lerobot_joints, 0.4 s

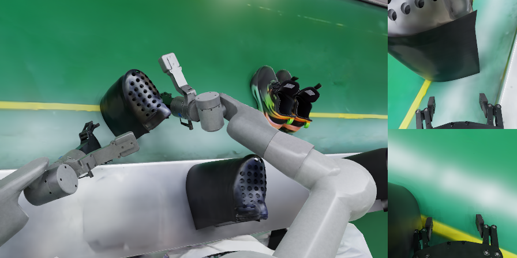R joints 92 49 -125 -86 105 25 -10, 533 -235 0, 45 21 -87, 42 -91 0, 70. L joints -21 25 54 -111 -10 48 -12, 403 -71 40, 51 -61 -61, -85 -45 -26, 70. Camera 157 203 926, 26 -51 -82, -16 -86 49
{"right_j1.pos": 91.7, "right_j2.pos": 49.0, "right_j3.pos": -125.4, "right_j4.pos": -86.3, "right_j5.pos": 105.2, "right_j6.pos": 25.0, "right_j7.pos": -9.8, "right_grip.pos": 99, "left_j1.pos": -20.9, "left_j2.pos": 25.4, "left_j3.pos": 53.9, "left_j4.pos": -110.8, "left_j5.pos": -10.1, "left_j6.pos": 47.7, "left_j7.pos": -11.7, "left_grip.pos": 100}

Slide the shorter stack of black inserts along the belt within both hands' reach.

{"right_j1.pos": 91.7, "right_j2.pos": 48.3, "right_j3.pos": -125.2, "right_j4.pos": -87.2, "right_j5.pos": 105.7, "right_j6.pos": 25.3, "right_j7.pos": -10.8, "right_grip.pos": 100, "left_j1.pos": -20.7, "left_j2.pos": 26.0, "left_j3.pos": 53.1, "left_j4.pos": -110.5, "left_j5.pos": -10.7, "left_j6.pos": 47.5, "left_j7.pos": -11.9, "left_grip.pos": 100}
